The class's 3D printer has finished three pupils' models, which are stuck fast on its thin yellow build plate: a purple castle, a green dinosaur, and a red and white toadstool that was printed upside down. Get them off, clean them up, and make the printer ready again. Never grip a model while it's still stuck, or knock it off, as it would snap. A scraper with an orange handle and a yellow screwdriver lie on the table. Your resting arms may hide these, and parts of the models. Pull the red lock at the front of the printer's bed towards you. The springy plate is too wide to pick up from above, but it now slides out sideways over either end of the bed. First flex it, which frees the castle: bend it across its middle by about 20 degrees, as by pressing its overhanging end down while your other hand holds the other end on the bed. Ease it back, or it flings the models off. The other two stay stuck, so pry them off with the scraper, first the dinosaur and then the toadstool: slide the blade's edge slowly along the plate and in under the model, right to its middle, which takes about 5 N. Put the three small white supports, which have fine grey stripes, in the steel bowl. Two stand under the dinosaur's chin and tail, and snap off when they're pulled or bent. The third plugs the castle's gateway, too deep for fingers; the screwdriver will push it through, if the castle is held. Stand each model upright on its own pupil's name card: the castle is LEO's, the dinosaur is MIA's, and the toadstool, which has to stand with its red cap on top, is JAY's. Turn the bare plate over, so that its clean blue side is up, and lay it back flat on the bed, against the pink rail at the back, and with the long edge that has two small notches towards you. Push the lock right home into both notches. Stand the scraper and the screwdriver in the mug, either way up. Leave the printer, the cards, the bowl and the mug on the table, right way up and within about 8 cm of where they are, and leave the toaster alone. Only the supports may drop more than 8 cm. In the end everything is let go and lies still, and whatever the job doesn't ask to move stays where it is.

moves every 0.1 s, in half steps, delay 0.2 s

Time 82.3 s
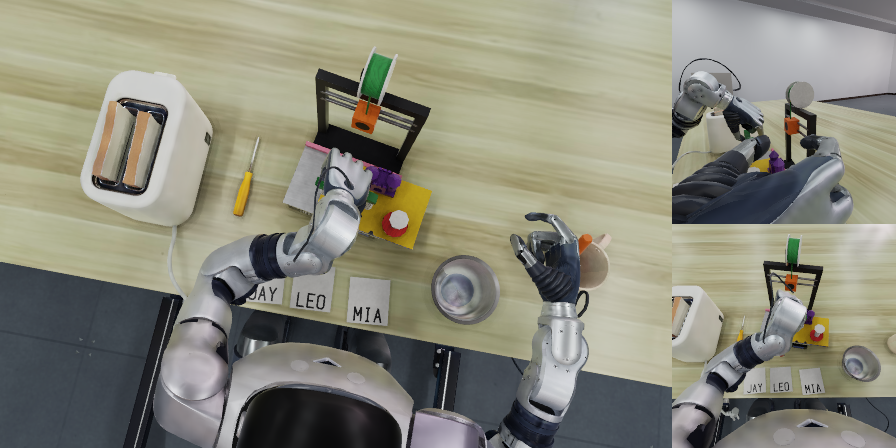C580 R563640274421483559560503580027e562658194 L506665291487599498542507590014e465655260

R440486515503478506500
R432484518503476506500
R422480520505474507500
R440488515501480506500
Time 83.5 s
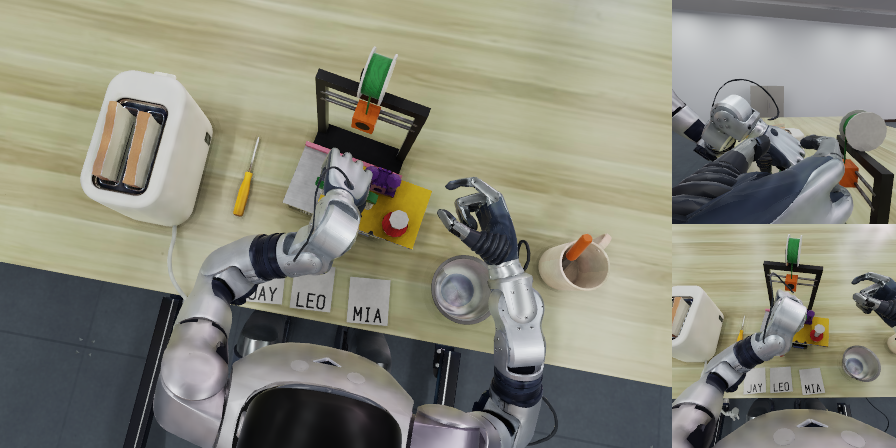C580 R538633281408475532533500595027e564659208 L506665291487599498542507590014e465655260

R479496506500492502500
R479496506500492502500
R483498505
R489498504
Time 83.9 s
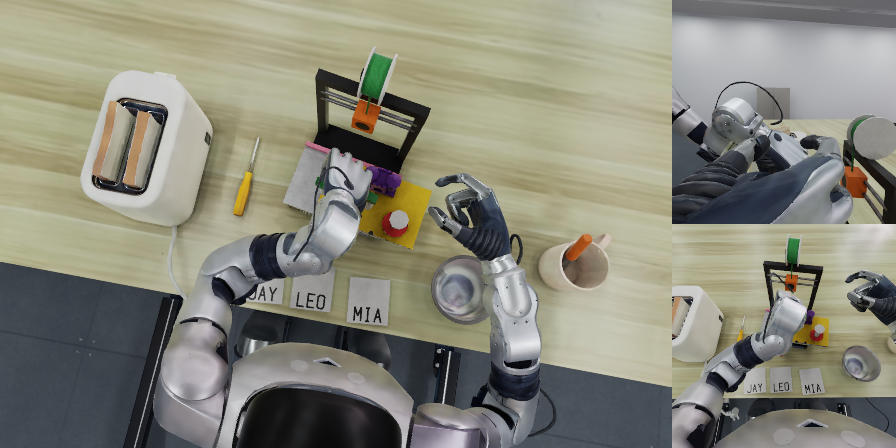C580 R535632281407475528529499596027e564660210 L506665291487599498542507590014e465655260

R494500503
R494498501
R494498501
R494498501
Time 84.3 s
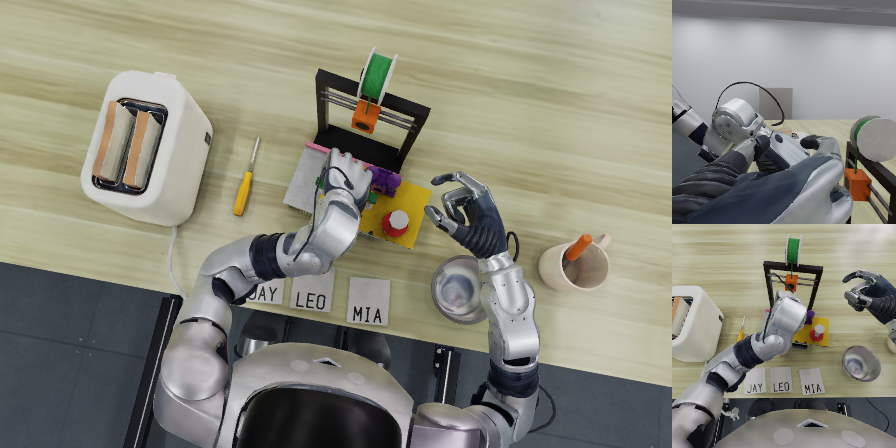C580 R534632282407475527528500596027e564660211 L506665291487599498542507590014e465655260

R494498501
R494498501
R494498501
hold
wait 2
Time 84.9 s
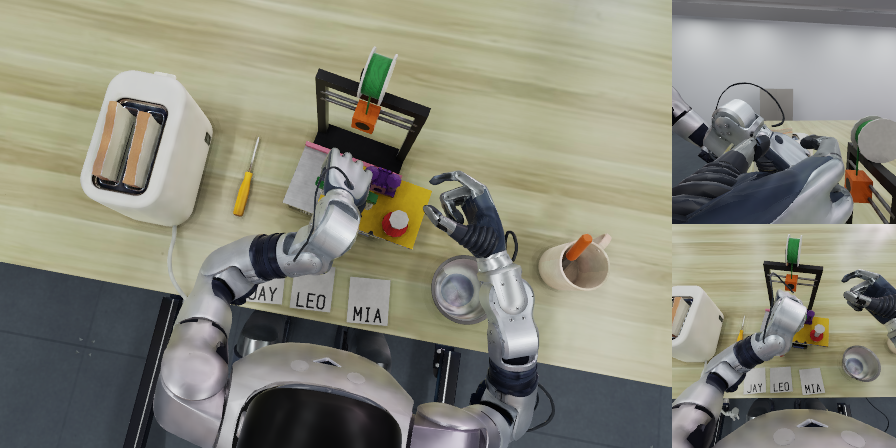C580 R534632282407474527528500596027e564660211 L506665291487599498542507590014e465655260

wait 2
L500500500498500498490e500500500
L504500499497502494490e498500500
L508500499496504491490e496500501
L512498498493506485490e492500501
L514496498492508479490e490500500
L520494496489510474490e488500500
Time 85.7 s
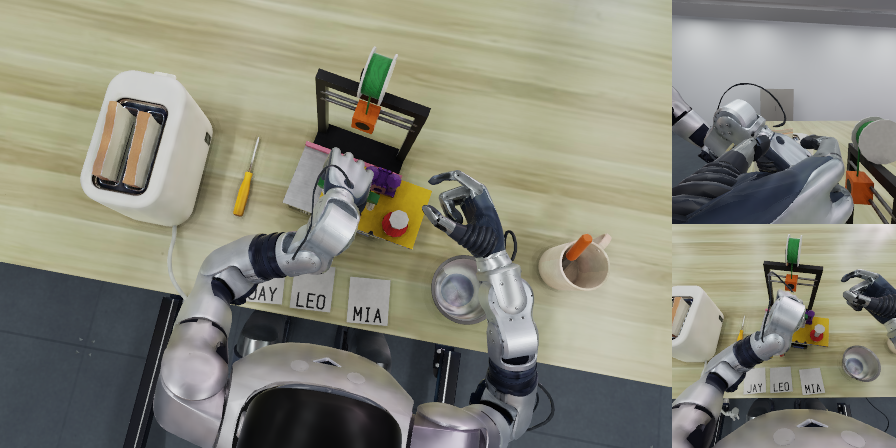C580 R534632282407474527528500596027e564660211 L508665291491600496544507589014e465655260

L522490496488512468490e486500501
L523488494485512464490e484500499
L525484493485510460490e482500499
L525478491484510456490e482500499
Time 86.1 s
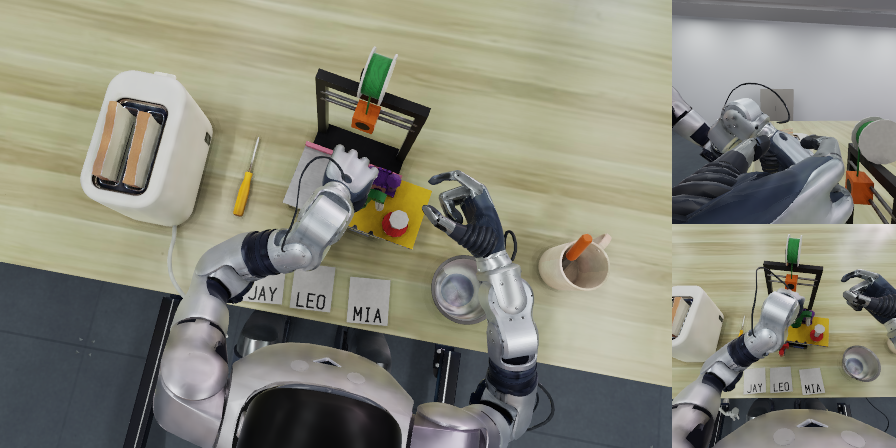C580 R534632282407474527528500596027e564660211 L511664291508599490551504586014e463654260

L523474492484508454490e480500500
L523468492483506452490e479498498
L521462492483504450490e480498500
L517460491481504451490e479498498
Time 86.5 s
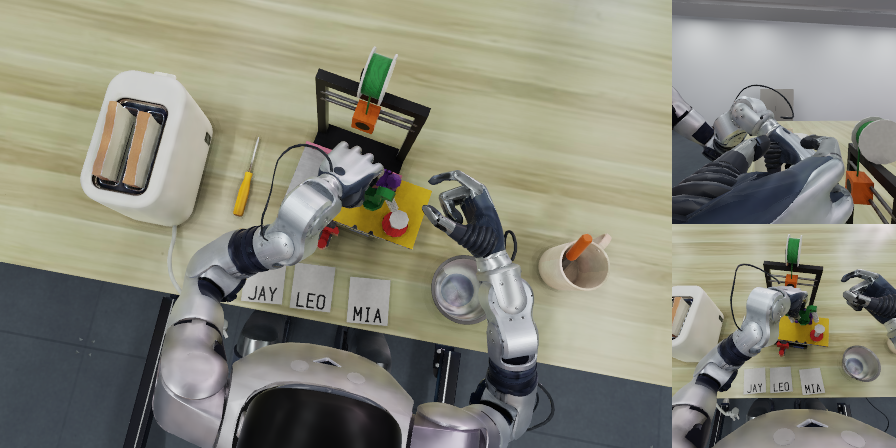C580 R534632282407474527528500596027e564660211 L516659290534592481555498584014e459654260

L513458492481502453490e477498498
L509456492482500455490e479498498
L505456493480498457490e479496498
L503456491480498459490e479498498
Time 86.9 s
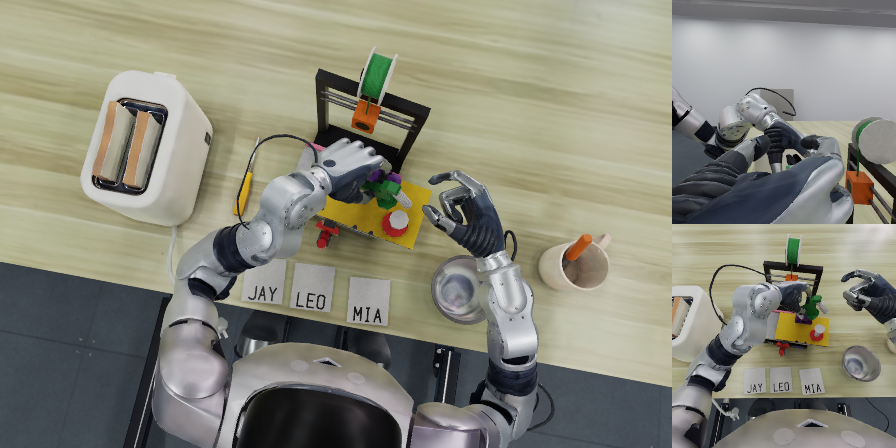C580 R534632282407474527528500596028e564660211 L518652290558576472554490584014e456653260

L501458492481496461490e481496497
L497460492481496465490e481498495
L495464495482496469490e483498497
L493468495485496472490e483498497
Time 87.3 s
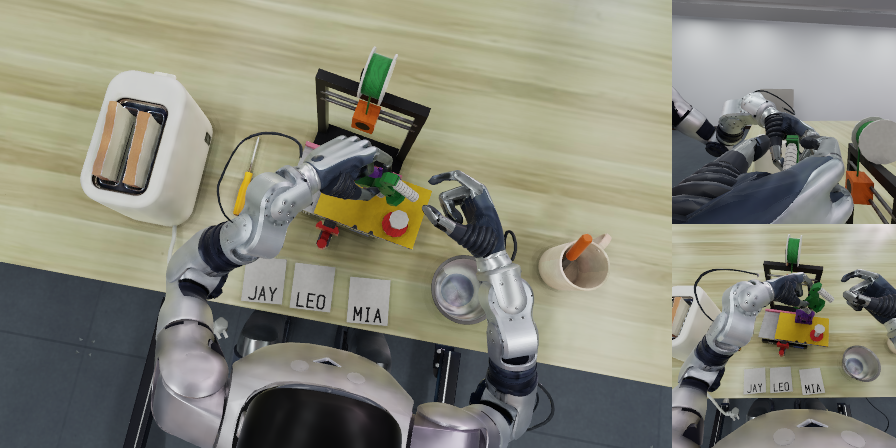C580 R534632282407474527528500596028e564660211 L519645289575557466549487587014e453652260

L493474495486496476490e485498497
L493478495489498482490e487498496
L495482495489498486490e489498498
L493488497492498489490e491498497
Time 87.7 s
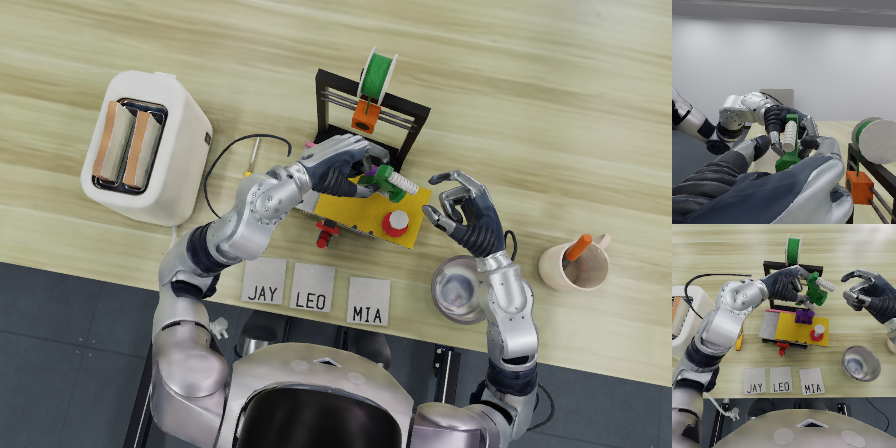C580 R534632282407474527528500596028e564660211 L518640289583543464544488589014e451652260

L495494497495498493490e493500497
L496496499e495500497
hold
hold
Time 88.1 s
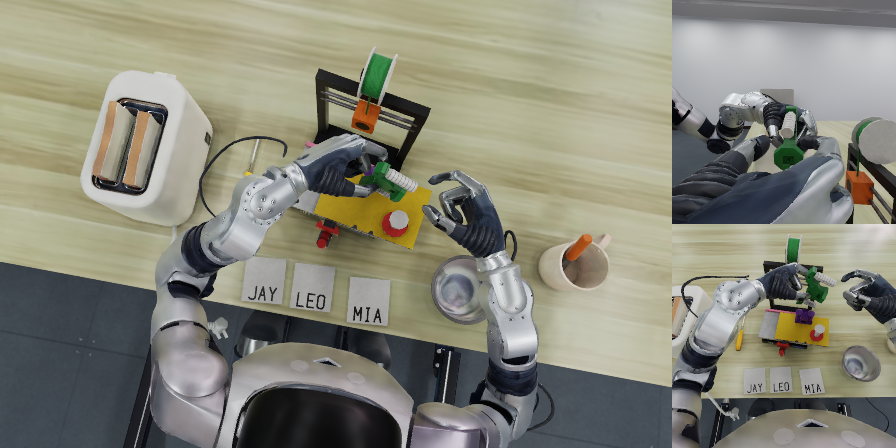C580 R534632282407474527528500596028e564660211 L518638288585538464543488590014e450652259

hold
hold
hold
hold
hold
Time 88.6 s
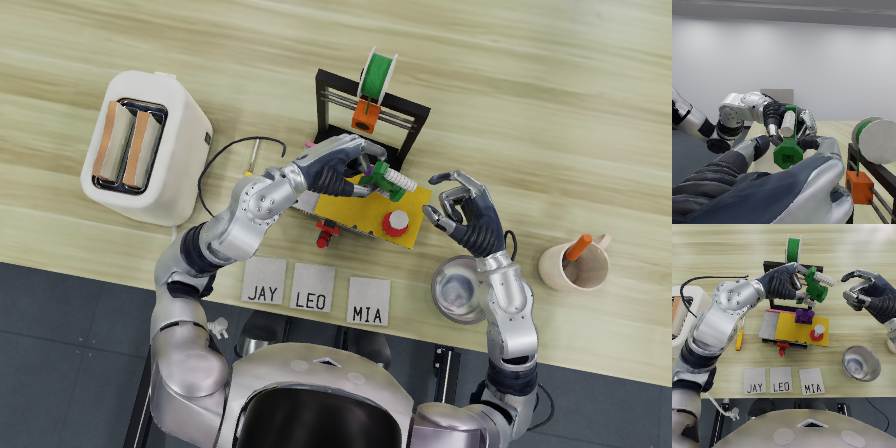C580 R534632282407474527528500596028e563660212 L517638288586537464543489590014e449652259

hold
R489496506507512503500
R475494511511522506500
R468490514511522504500
R468490512509516503500
R472492513504508499500
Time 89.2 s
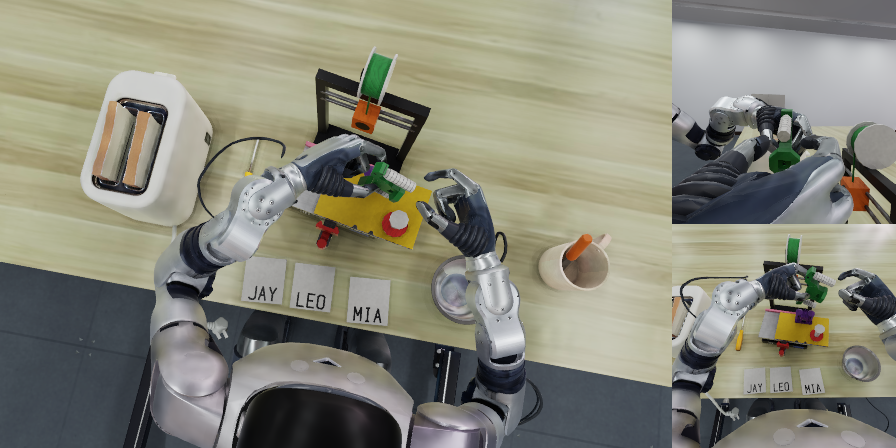C580 R530630283411469534536497593028e561662213 L517638288586537464543489590014e449652259

R474496513
R483498509
R491502504
R498504500500502498471
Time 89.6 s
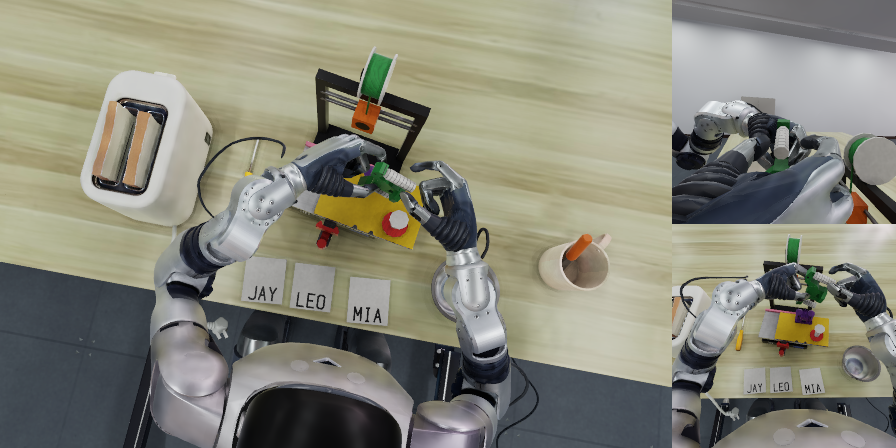C580 R526629285412468536539495592028e558664216 L517638288586537464543489590014e449652259

R498502500500500498471
R500502500500500500492
R500502500500500500492
R500502500500500500492
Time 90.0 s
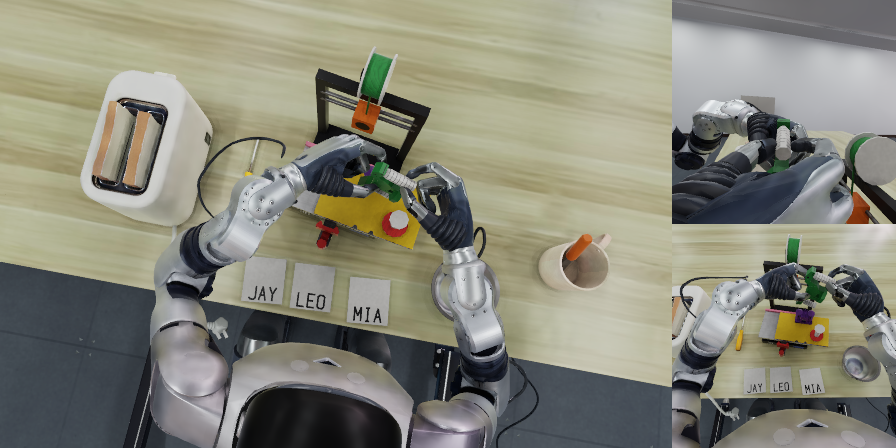C580 R526629285412468536539495592012e558664217 L517638288586537464543489590014e449652259

R508504497
R513506494
R521508492
R523510492 L499500504
R523510494 L499500506
R519506493e515492479
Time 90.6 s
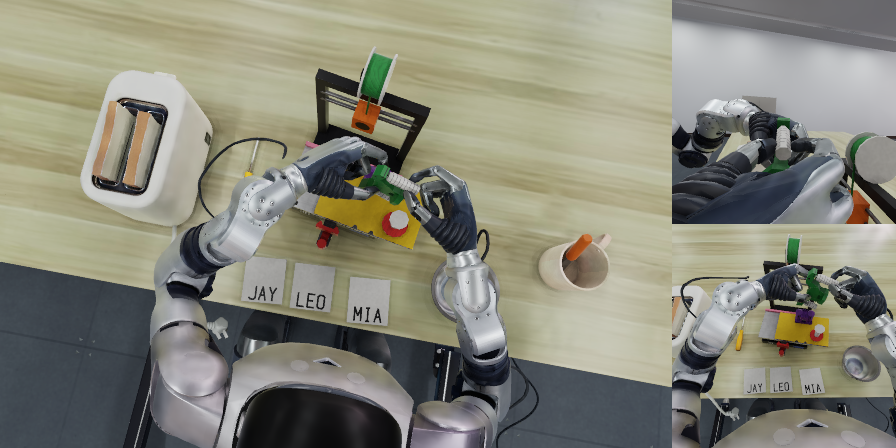C580 R528630284412469536539495592012e559664214 L517638288586537464543488590014e449652259

R519506493e515490479
R517506493
R515504495
R511502496
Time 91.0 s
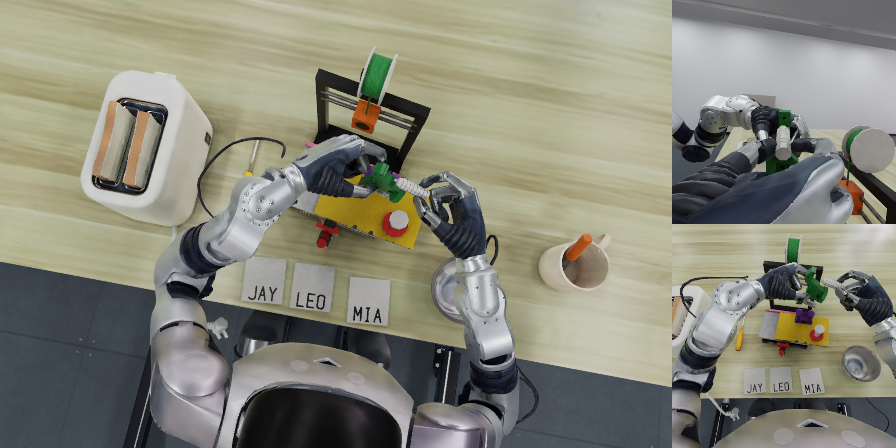C580 R531631283412469536539495592012e561663211 L517638288586537464543488590014e449652259

R508502499
R504502499
R504502499
R504502499
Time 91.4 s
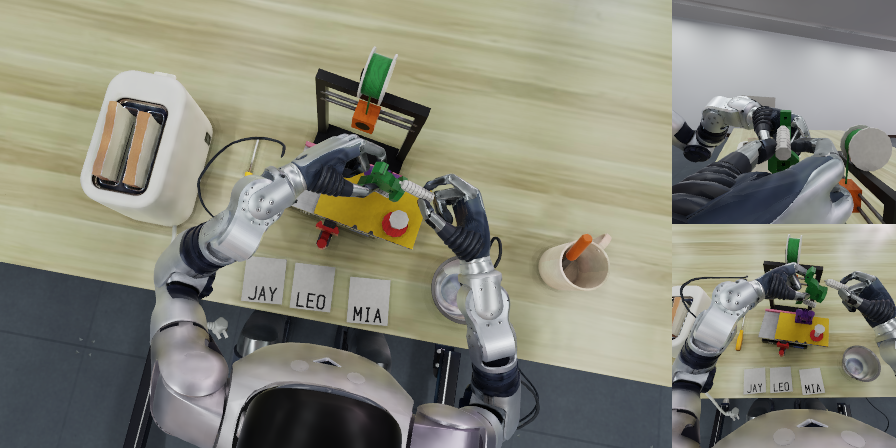C580 R532631282412468536539495592012e561662210 L517638288586537464543489590014e449652259

R504502499
R504502499
R504502499
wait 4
R522518488497502494492
R544532474494502491492
R542526476496502491492
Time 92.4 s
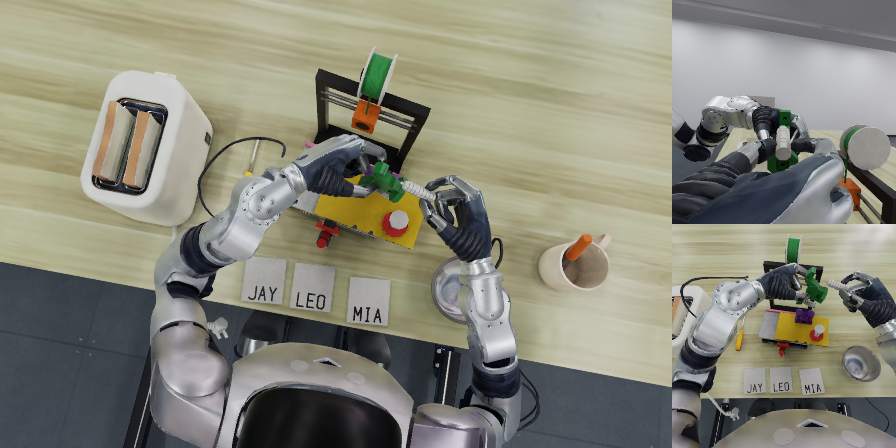C580 R533633282412469536539496592012e561662208 L517638288586537464543489590014e449652259

R536530475497502482492
R532544472491502473492
R530548472489502474492
R530546472489502472492
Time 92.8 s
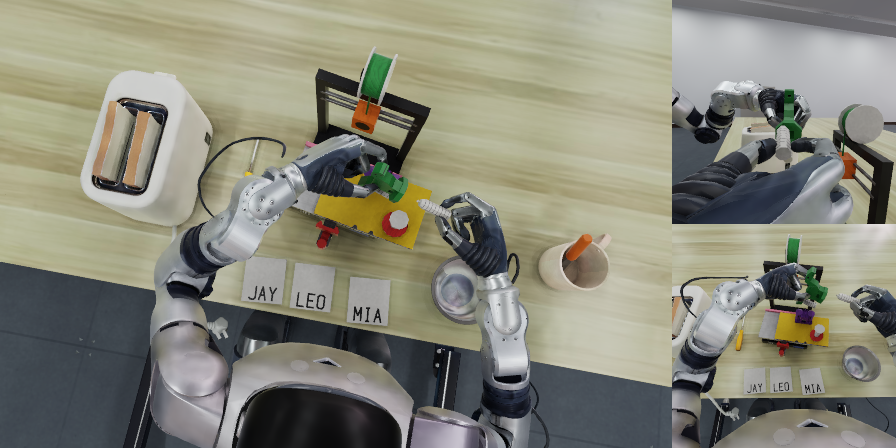C580 R540640276410480539540498592012e562659199 L517638288586537464543489590014e449652259

R533554470488502470492
R532550472489502472492
R533550472488502470492
R535554469486502468492
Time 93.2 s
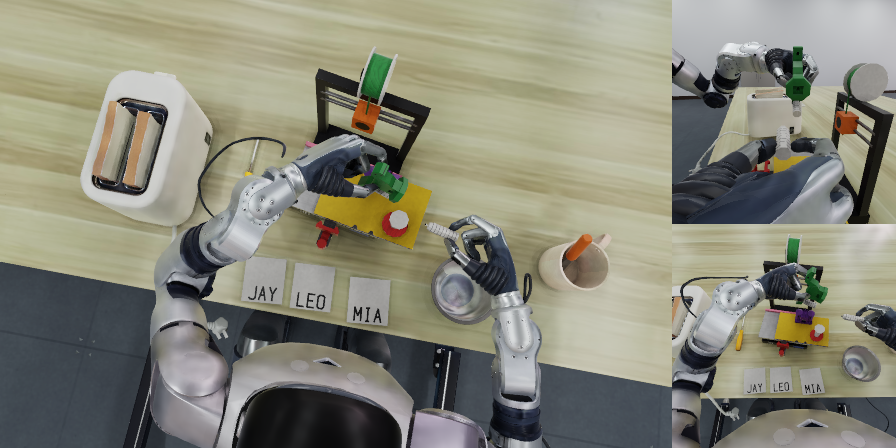C580 R545650271408498540540499592012e563656191 L517638288586537464543489590014e449652259

R532552472488502470492
R532552472488502470492
R535558467486502468492
R531554470486502470492
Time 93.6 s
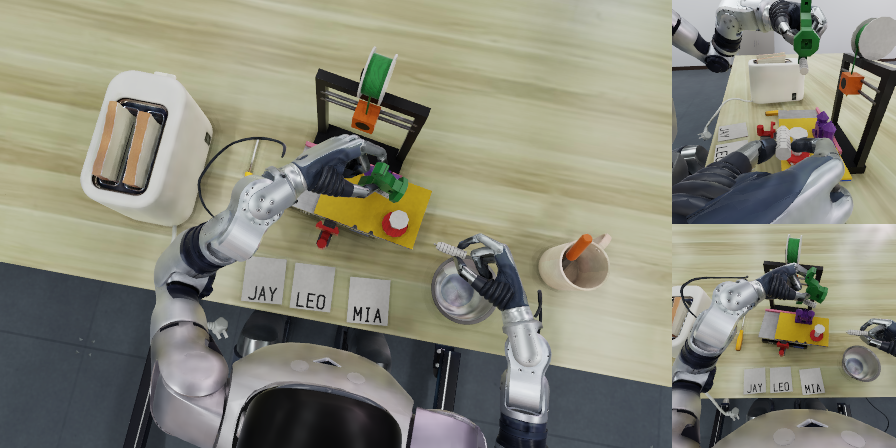C580 R550659266410517540540499592012e562653186 L517638288586537464543489590014e449652259

R533554470486502470492
R531554470486502470492
R531552470487502472492
R521534482491502481492
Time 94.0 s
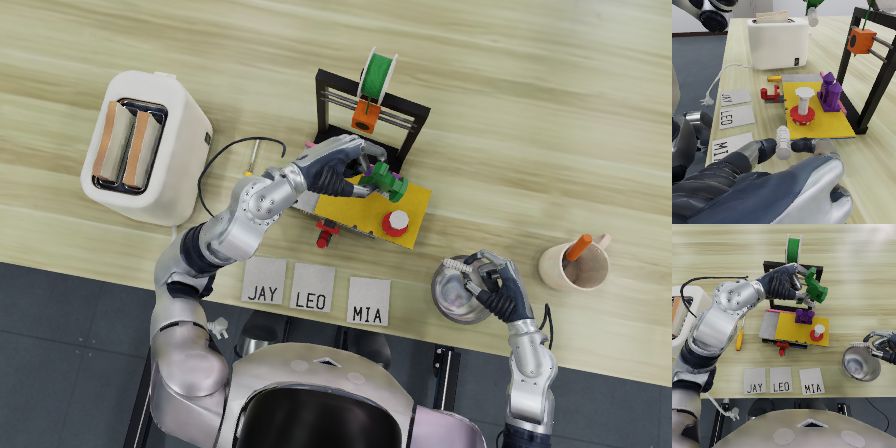C580 R555669260415535538541500591012e561651183 L517638288586537464543489590014e449652259

R520528484493502483492
R518526485493502485492
R518528485493502485492
R516524487494502487492
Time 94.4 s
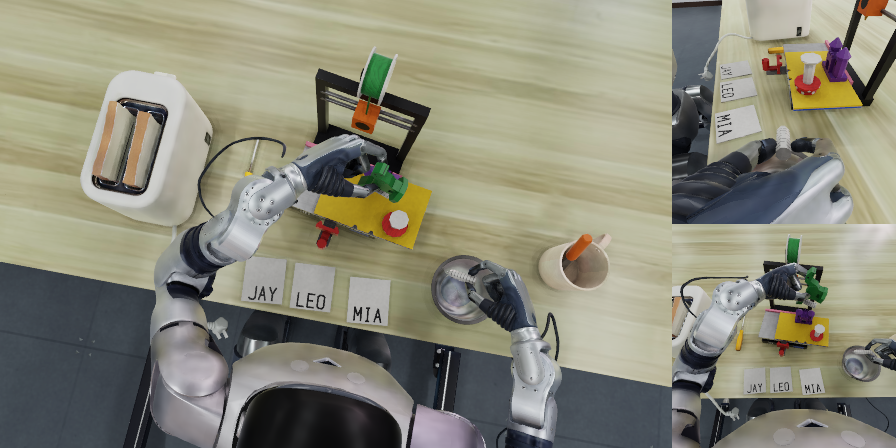C580 R558674257419546537542500591012e561650182 L517638288586537464543489590014e449652259

R512520488494502489492
R510518488494502491492
R508518488495502493492
R510518490495502493492
